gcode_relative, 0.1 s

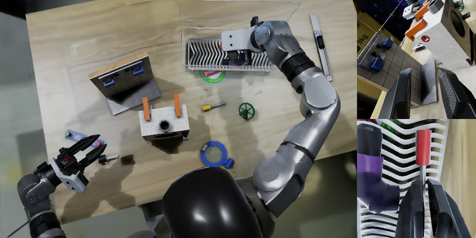R 339 -288 36, 33 16 -93, 89 -37 26, 5. L 251 142 138, 19 -97 -15, -72 -3 -69, 26. Camera 100 19 931, 15 -8 -99, -46 -89 0

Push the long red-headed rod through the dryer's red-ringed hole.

T1 G91 G1 X0.6 Y0.1 Z4.5 A0.0 B0.2 C-0.1 S0.0
T2 G91 G1 X0.0 Y0.0 Z0.0 A0.0 B0.0 C0.0 S26.2
